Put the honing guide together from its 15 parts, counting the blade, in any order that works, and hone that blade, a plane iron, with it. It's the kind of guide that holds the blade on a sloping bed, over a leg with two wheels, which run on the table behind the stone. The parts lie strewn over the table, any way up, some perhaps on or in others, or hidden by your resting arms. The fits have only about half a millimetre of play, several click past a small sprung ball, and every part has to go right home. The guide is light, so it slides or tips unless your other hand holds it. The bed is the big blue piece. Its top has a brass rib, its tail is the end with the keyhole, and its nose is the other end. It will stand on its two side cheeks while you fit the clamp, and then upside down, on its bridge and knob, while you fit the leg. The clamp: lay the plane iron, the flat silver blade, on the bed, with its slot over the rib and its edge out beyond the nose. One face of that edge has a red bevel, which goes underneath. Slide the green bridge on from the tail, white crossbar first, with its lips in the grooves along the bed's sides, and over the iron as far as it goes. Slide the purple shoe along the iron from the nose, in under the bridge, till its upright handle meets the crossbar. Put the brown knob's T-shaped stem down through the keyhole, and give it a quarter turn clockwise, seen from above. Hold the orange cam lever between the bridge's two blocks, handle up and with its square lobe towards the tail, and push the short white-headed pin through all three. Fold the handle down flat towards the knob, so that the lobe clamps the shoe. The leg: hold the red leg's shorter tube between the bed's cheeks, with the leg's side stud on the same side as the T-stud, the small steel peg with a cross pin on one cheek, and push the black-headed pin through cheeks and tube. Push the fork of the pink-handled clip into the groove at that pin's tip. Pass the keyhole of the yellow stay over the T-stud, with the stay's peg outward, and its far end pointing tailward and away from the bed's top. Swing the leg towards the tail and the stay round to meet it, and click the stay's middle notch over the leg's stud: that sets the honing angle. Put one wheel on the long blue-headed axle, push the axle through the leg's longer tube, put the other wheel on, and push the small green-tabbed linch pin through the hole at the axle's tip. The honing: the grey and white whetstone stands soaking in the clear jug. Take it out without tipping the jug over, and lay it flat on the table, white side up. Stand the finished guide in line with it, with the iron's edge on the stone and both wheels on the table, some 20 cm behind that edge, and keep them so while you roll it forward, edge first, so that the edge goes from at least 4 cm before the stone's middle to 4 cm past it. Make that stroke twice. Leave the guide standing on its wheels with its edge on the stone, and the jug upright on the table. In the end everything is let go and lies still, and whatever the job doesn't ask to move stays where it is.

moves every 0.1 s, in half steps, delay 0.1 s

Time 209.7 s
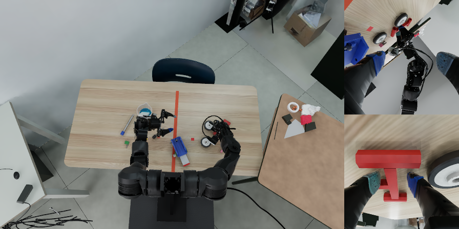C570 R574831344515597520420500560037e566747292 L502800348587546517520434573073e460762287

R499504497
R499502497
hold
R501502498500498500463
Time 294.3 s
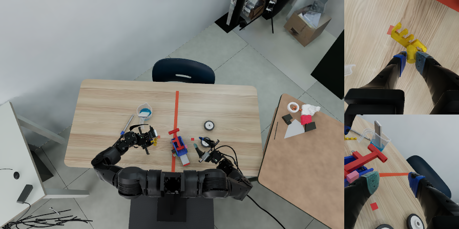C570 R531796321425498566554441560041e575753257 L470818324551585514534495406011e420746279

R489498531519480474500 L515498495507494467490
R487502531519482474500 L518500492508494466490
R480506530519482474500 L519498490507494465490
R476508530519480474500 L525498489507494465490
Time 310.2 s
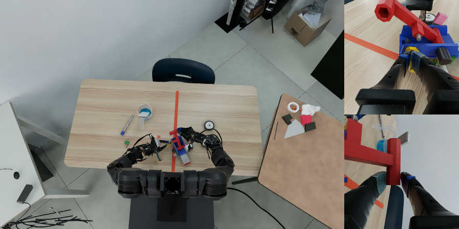C570 R505803338408511537494401514019e559760279 L494815323589526538539502408000e434759275

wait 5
L500500500500500500516
L500500500500500500516
L500500500500500500511
hold
hold
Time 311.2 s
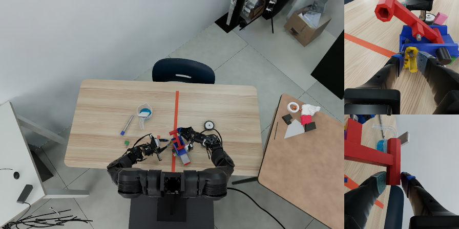C570 R505803338408511537494401514019e559760279 L494815323589526538539502408016e434759274

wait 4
L483494493
L471490486
L465492485
L477498487
L484498488
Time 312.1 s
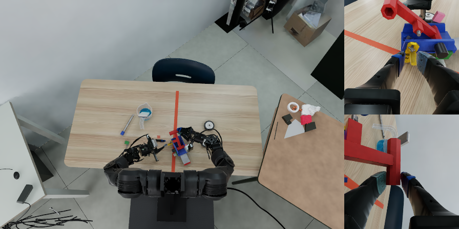C570 R505803338408511537494401514019e559760279 L489814322589527538539503408016e430757273

L485496489
L484496488
L483498490
L485498489
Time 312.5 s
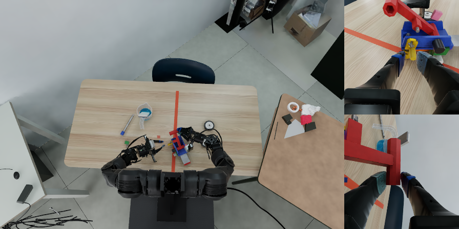C570 R505803338408511537494401514019e559760279 L486813320589527538539503408016e428756272

L485498489
L485496489
L490498494
L496500495
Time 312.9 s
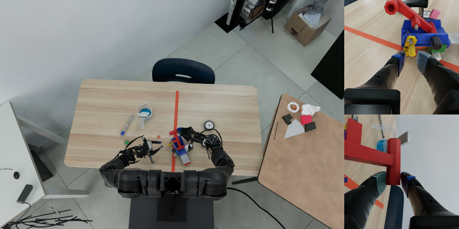C570 R505803338408511537494401514019e559760279 L484812319589527538539503408016e427755271

hold
hold
hold
hold
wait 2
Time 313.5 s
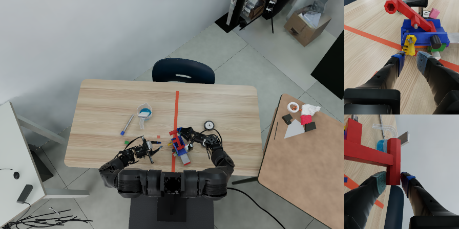C570 R505803338408511537494401514019e559760279 L483812319589527538539502408016e426755271

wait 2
R500500500501502498516
R500500500501502498516
R498500499500500500513
hold
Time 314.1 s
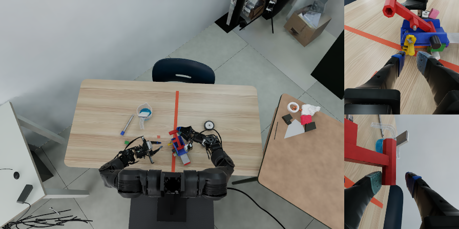C570 R505802338408511539494401514033e559760279 L483812319589527538539502408016e426755271

hold
hold
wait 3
R517496494
R530494487500498500500
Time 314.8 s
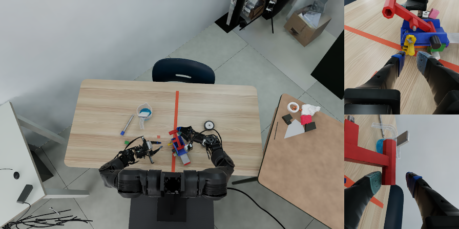C570 R505802338408511538494401514034e560760279 L483812319589527538539502408016e426755271

R538496485
R525498493
R517498494
R517498494
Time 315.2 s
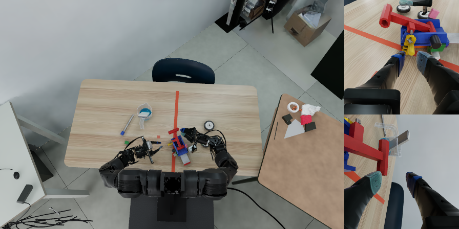C570 R510802336408512537493401514034e563759277 L483812319589527538539502408016e426755271

R520498493e500504488
R519498495e498506487
R516498496
R513498494
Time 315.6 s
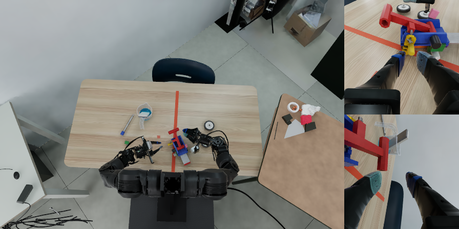C570 R513801335408511538493401514034e564759275 L483812319589527538539502408016e426755271

R516500493
R512500495
R505500499
hold
